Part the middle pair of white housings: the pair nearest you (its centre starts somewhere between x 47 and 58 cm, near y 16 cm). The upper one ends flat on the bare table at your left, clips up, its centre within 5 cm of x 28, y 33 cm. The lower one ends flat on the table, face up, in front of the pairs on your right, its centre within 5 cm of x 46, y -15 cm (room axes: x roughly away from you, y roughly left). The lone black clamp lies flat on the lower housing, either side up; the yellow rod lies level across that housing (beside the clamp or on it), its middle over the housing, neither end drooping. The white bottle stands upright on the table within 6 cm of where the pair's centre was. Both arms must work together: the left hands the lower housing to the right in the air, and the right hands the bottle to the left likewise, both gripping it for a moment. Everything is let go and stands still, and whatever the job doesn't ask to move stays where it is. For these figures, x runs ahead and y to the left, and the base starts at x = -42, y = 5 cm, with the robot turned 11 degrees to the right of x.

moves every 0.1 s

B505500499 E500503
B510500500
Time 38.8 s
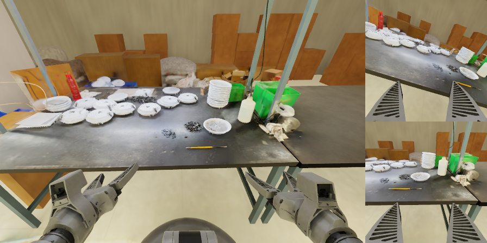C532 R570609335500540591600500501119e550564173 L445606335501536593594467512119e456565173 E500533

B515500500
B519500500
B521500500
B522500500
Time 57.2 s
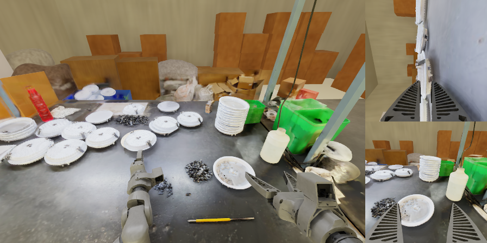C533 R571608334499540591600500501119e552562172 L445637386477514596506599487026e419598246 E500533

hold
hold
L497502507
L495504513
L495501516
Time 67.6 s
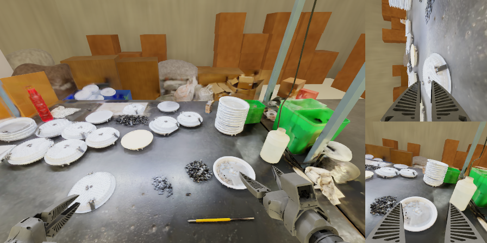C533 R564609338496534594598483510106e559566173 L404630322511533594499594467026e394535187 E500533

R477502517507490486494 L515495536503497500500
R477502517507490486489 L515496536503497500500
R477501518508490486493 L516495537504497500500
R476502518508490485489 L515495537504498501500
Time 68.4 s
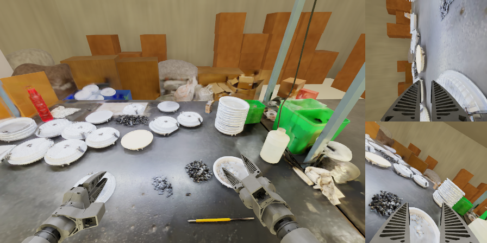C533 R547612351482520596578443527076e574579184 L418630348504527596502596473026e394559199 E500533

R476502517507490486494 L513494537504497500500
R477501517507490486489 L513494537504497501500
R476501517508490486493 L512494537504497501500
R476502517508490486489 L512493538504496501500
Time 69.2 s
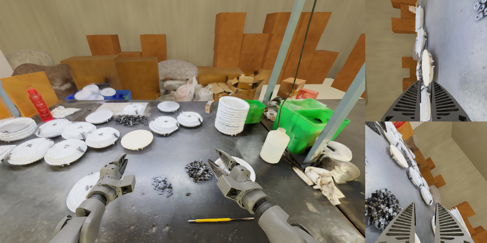C533 R530615364463513592541413528048e586591202 L431630374497521598503598479026e401582220 E500533

R480502513506492488495 L508499532503497501500
R483502511505493490493 L505503527502497501500
R486501510504494491500 L502504523
R488502508503495493495 L500507517
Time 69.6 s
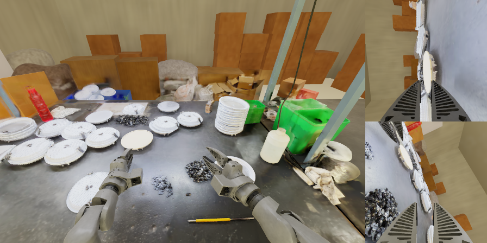C533 R524615368457512590527407525039e589593210 L433632384494519598503598481026e406589228 E500533

R489501506503496494500 L499507513
R490502505503496495500 L500507509
R491502504502496495500 L500507507
R493501503502497496500 L501507506
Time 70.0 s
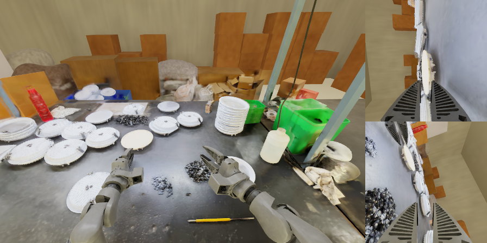C533 R521616370454512588520405523037e591595214 L433635387494518598503598482026e407590232 E500533

R493501502501498497500 L501506505
R494502502501498497495 L501505504
R494502502501498497495 L501505504
R495502502501498497500 L501505504
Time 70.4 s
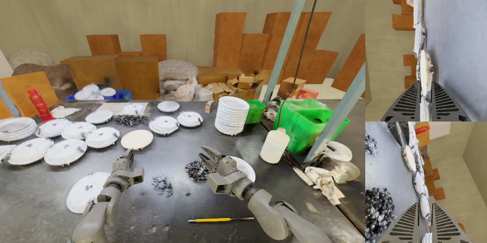C533 R519616371453512587516404522032e591595216 L433637388494518598503598482026e408591233 E500533

R494502502501497497500 L501504504
R494502501501497497500 L501504503
R494502501501498497500 L501504503
R495502500 L501503502
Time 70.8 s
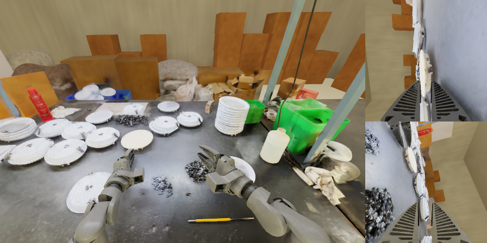C533 R518616372451512586512403521032e592596218 L432638389494518598503598482026e408591234 E500533

R498502500 L502502501
R499502499 L502501500
R499502499
R499502499
R499502499
R499502499
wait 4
L500502508
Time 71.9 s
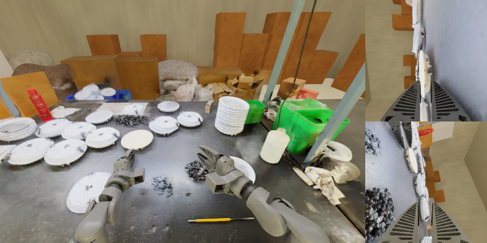C533 R518617372451513586512403521032e592596218 L433639390494518598503598482026e409592235 E500533

L499503515
L498501518
L499500516
L499501514
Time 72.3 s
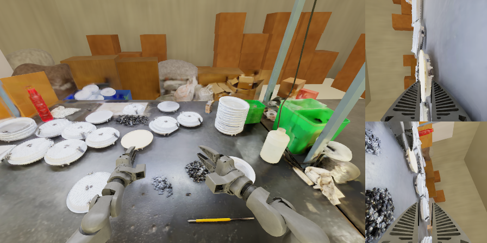C533 R518617372451513586512403521032e592596218 L432639396494518598503598482026e410593240 E500533

L499501512
L499500507500500500474
L500500503500500500474
L500501500500500500492
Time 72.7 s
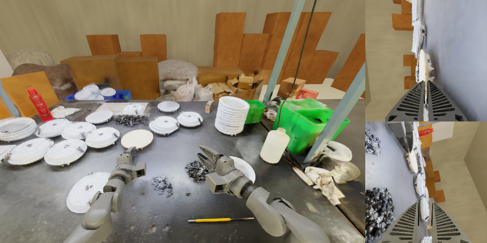C533 R518617372451513586512403521032e592596218 L432639398494518598503598482006e410593242 E500533

L500501500500500500495
L500501500500500500495
L500500500500500500495
L500493500
L500486500
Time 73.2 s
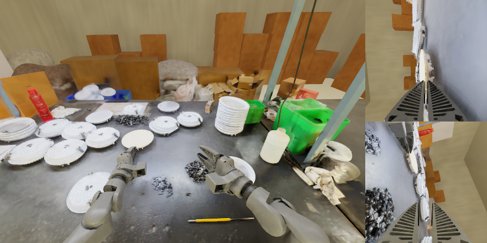C533 R518617372451513586512403521032e592596218 L433638398494518598504598482006e410593242 E500533

L498475500
L497469499
L497472500
L497479500
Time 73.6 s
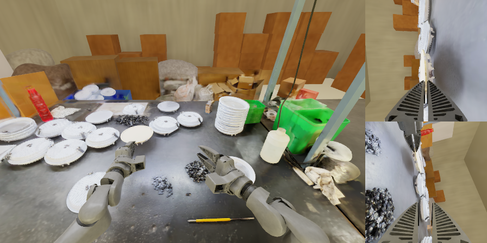C533 R518617372451513586512403521032e592596218 L433629398495519598504598482006e408591240 E500533

L496488500
L496493500
L496497499
L497497500
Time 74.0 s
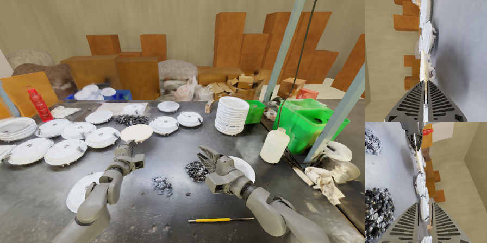C533 R518617372451513586512403521032e592596218 L433627398495519598504598482005e407591240 E500533

L497498500
L497498500
L498498500
L498498500
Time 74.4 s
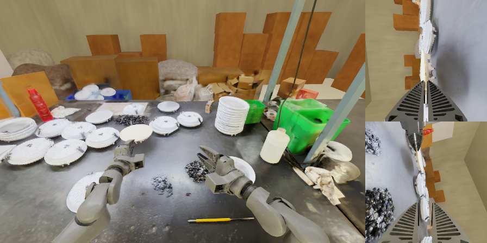C533 R518617372451513586512403521032e592596218 L433627398494518598503598482005e407591240 E500533

hold
hold
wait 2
L510499499500504500495
L519497497500508500495
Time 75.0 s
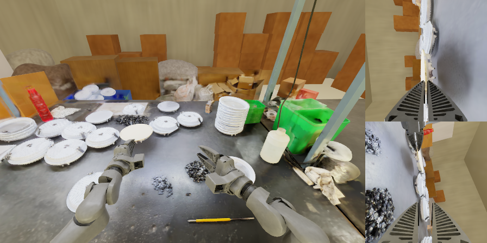C533 R518617372451513586512403521032e592596218 L434626398497518598502598482005e406590240 E500533

L531497495500512499495
L537497493500515499495
L540496493500516500495
L539496493500516500495
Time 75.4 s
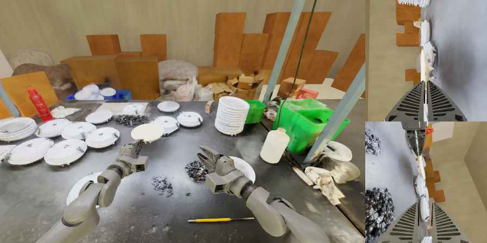C533 R518617372451513586512403521032e592596218 L448624396516517597499598483005e401586239 E500533

L539495493500516499495
L538496493500515500495
L536496494500514500495
L535495494500514500495
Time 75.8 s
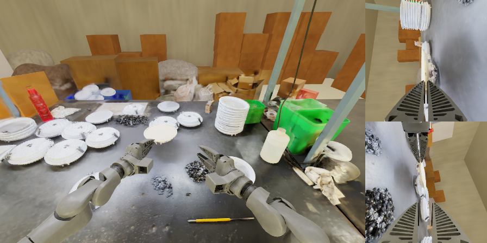C533 R518617372451513586512403521032e592596219 L462622394535517592496598483005e397582242 E500533

R494501508503498499500 L530496495500512500495
R489503515506497498500 L525496496500510499495
R486502524509496497500 L520497497500508499495
R484501528510495497500 L518497497500507499495
